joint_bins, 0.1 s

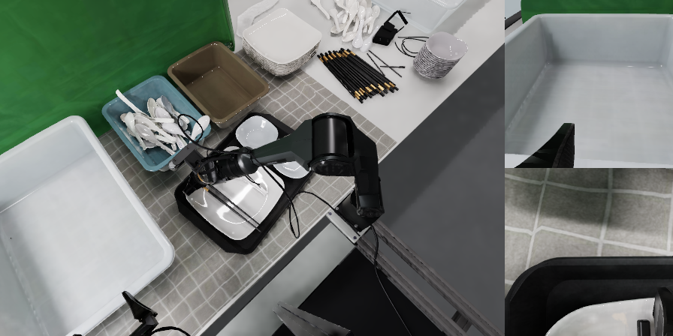R joints 43 115 -72 -32 31 59, 371 -26 41, 47 8 -88, 16 -99 0, 6. L joints 3 1 -3 -3 16 5, 184 305 193, 98 4 -18, 3 -100 -2, 98. Camera 34 60 774, 31 -28 -91, -66 -75 0

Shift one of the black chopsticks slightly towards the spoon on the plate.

128 128 128 128 128 128 53 128 128 128 128 128 128 255
